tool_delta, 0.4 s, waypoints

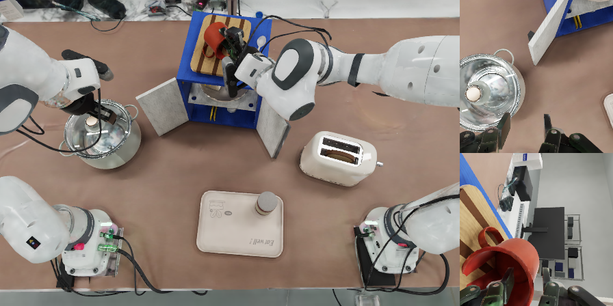R -17 637 604, -54 17 83, -9 -99 14, 36. L -342 664 351, 7 98 16, 92 0 -40, 40. Camera 1036, 0 94 35, 100 0 0

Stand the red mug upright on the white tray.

R502502501500500500465 L501501501500500500499
